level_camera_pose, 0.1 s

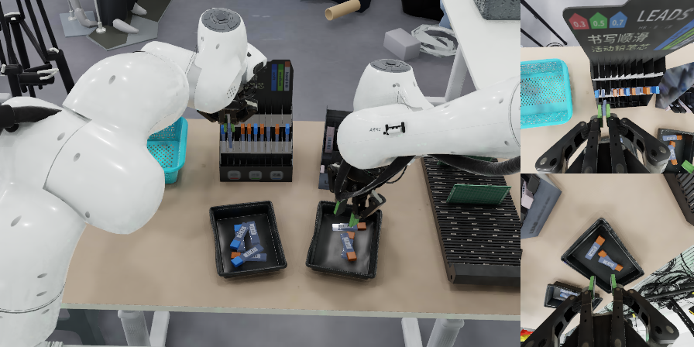R 178 878 833, -12 99 -6, 63 3 -77, 30. L -70 817 1052, 0 94 34, 100 0 -1, 6. Camera 968, 0 68 74, 100 0 0
R544719458488599494563503423030 L483704513500594534600500499006

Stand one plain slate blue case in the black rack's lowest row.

R545721457492600496569502427030 L483704513501594534600500499000
